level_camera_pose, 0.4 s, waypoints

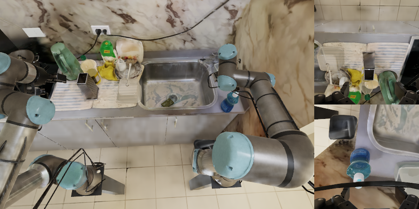R 430 782 591, 43 89 12, -23 -2 97, 88. L -471 607 477, -2 88 48, -100 0 -5, 88. Camera 1257, -1 86 50, 100 1 0
R607696398543589512477498597088 L382652369498588548400500495088

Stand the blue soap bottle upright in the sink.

R612708398541589479540503592088
